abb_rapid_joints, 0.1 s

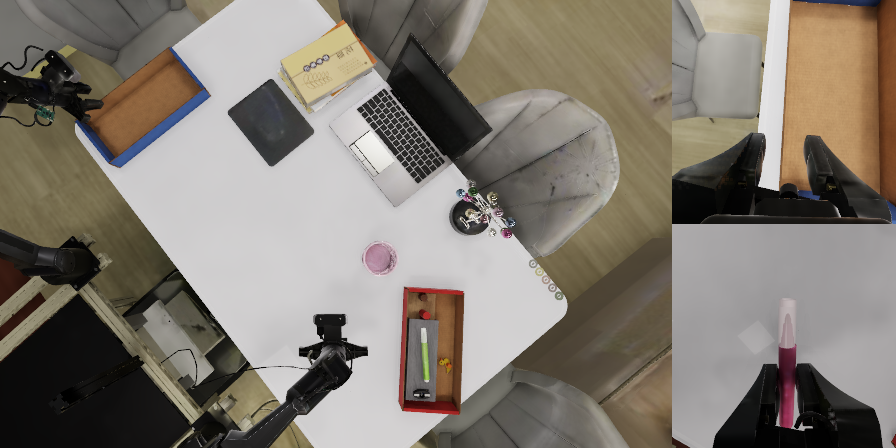R joints -4 114 -83 1 58 -50, 390 -306 41, 2 0 -100, 77 -63 1, 13. L joints 50 114 -81 -26 53 62, 317 572 89, 44 1 -90, 0 -100 -1, 32. Camera 533 -142 1063, 6 7 -100, 77 -64 0
T_ROB_R: MoveAbsJ [-4.0,113.6,-83.0,0.8,57.6,-50.3], vmax, fine, tool0;
T_ROB_R: g_MoveTo 12.6;
T_ROB_L: MoveAbsJ [50.4,113.8,-81.0,-25.7,52.9,62.2], vmax, fine, tool0;
T_ROB_L: g_MoveTo 32.3;

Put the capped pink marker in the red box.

T_ROB_R: MoveAbsJ [-4.9,110.1,-86.1,1.5,62.8,-51.3], vmax, fine, tool0;
T_ROB_R: g_MoveTo 6.3;
T_ROB_L: g_MoveTo 32.4;
